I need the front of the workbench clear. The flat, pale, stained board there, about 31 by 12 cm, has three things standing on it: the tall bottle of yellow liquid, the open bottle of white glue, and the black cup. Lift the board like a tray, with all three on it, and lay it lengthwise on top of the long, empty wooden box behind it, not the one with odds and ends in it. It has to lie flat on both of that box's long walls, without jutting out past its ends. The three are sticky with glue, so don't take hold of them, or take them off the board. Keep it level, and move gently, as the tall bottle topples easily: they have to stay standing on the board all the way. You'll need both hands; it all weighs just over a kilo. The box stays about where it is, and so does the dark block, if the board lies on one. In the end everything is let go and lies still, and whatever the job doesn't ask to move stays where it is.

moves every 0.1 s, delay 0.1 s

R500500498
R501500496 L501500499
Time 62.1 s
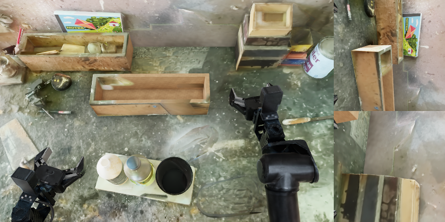C567 R555693356487529595599498514107e567689221 L419694303526528592596496474107e427677171

R502501492500499500500e518497492 L502501498500502500500e481490494
R503503488500498501500e524496489 L503501496e474486492
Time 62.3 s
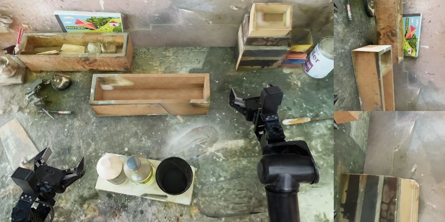C567 R555693355487529595599500514107e569689220 L419694303527527593596496473107e424676170

R505504483500497499500 L503505494499504500500
R504505479499497500500 L505505493499505499500
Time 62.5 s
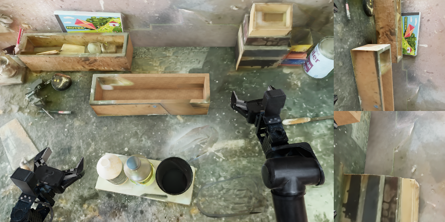C567 R556693352485529595599499516107e573688217 L420694302529527592596496471107e421674169

R504505474500497501495 L504505492499505500495e481487494
R503505471500497501495e519494470 L504504491500505500495e477484493
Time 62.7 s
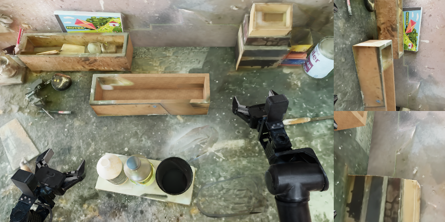C567 R557693347482528594598500518106e576688212 L420694301532527591595495468106e417672168

R501508466499496501493e521491466 L505508489499506500492
R500508463499495500495 L506509488499507499495
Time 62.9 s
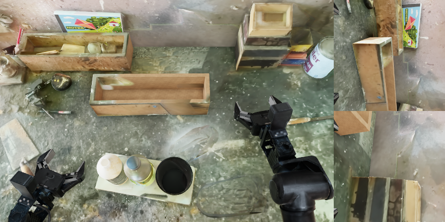C567 R557694341480528594598501521102e579687206 L421695299536527589593495464101e414669167

R500507475499497500500 L503505493499504499500
R498508475499497501495 L502505493499504499500e487490498
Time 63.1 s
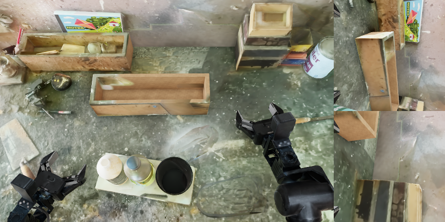C567 R557696335477529593597501523099e581685201 L422697297540527588592494460099e413668166

R494506469500495502500 L504505491500505499500e484488497
R495508473499497501500 L503507492499504500500
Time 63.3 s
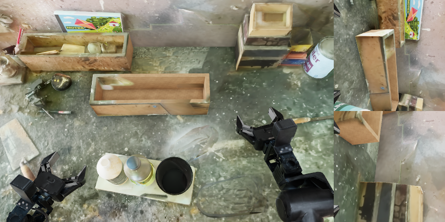C567 R555696330473527592596503527096e582684196 L423697296543526587590494457099e411666166

R493509473499497500500 L504508492499505500493
R489507469500496501500e506487471 L505507491500506499493
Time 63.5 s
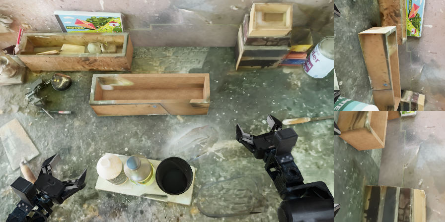C567 R554697326472527592596503529095e582682190 L424698295546526585589494454097e409665165

R491508473499496501500 L503507492499504499495
R489510473499496501493 L503507492499504500495
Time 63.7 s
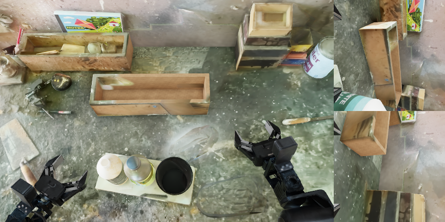C567 R553698320469528591595504531095e583680185 L424699293548526583587493452092e408665165

R484508470500496501493 L504506491500506500500
R485509472499497501495 L504507492499505499500
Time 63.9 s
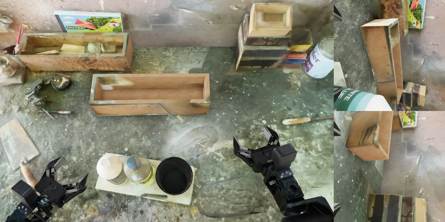C567 R550699315467526590594504534090e584678181 L425700291552526581585493448089e408664165

R483509472499496501500 L504508492499505499500
R480509471499496502500 L505507492500505499500
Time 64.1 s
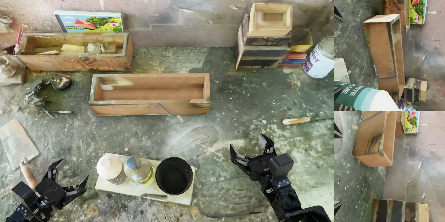C567 R547700310464526590593504536089e583676176 L426701290555526579583492445089e407664165

R480510472498496502500 L504508492500504500500
R479509473499496501500 L505508492499505500500
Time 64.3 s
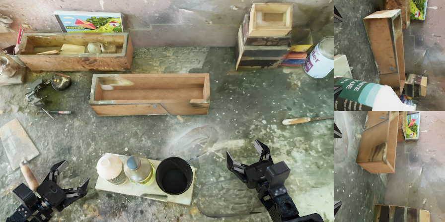C567 R543702304462527588592506538089e583674173 L427703289557526578582492443089e407663165

R477508472500496501500 L506508492499505499500
R475510471499496502500 L506508492500505499500
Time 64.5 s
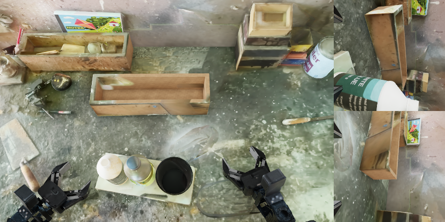C567 R539703299459526588591506541089e583671169 L428704287560526576579492440089e406663165

R474510472499496502500 L506508492500505499500
R473510472499496502500 L506508492500505499500
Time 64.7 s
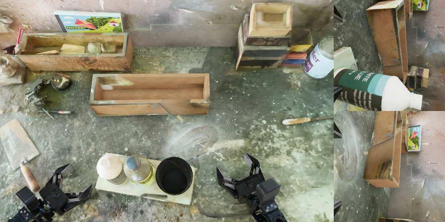C567 R534704294457525587590507543089e582669166 L429705285563525573577491437089e406663165

R473510472499496502500 L507508493500505500500
R472510473499497501500 L508508493499505500500
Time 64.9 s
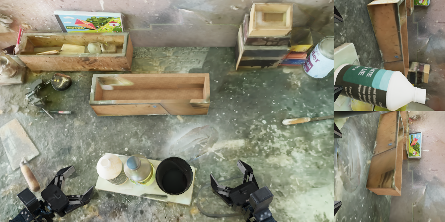C567 R529706289454525585589508546089e581668164 L430707284566525571575491434089e406663166

R471510474499497501500 L508508493500505499500
R474509477499497502500 L507507494500504499500
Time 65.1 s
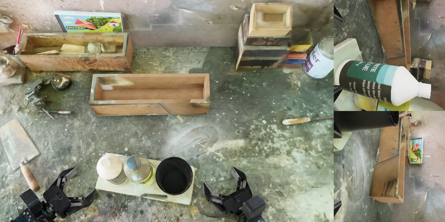C567 R524707284452525584588508547089e580666162 L432708282568525569572491431089e406663166

R474509478499497502500 L508507494500503499500
R474508479499497501500 L508506495500504500500
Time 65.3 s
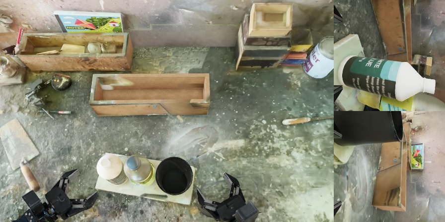C567 R519709280450524583587509549089e579665160 L433709281570525567571490430089e406664166

R479506484e501498499 L506506496
R483505487499498501500e503499500 L505504497500502500500
